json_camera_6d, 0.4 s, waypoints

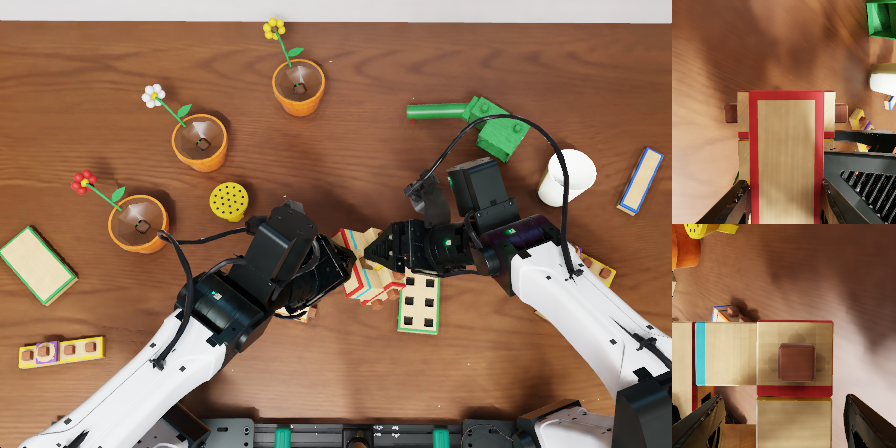R 71 45 810, -72 15 68, 70 15 70, 56. L 8 54 780, 57 -12 81, 65 -53 -54, 31. Camera 901, 0 -34 -94
{"right": {"position": [0.071, 0.045, 0.810], "rotation": [-0.001, -0.977, 0.213, 0.697, 0.152, 0.700], "gripper": 0.056}, "left": {"position": [0.008, 0.054, 0.780], "rotation": [-0.500, -0.837, 0.223, 0.653, -0.533, -0.538], "gripper": 0.031}}

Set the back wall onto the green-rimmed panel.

{"right": {"position": [0.072, 0.042, 0.808], "rotation": [0.009, -0.980, 0.198, 0.696, 0.149, 0.702], "gripper": 0.000}, "left": {"position": [0.012, 0.047, 0.772], "rotation": [-0.504, -0.836, 0.216, 0.640, -0.530, -0.557], "gripper": 0.000}}
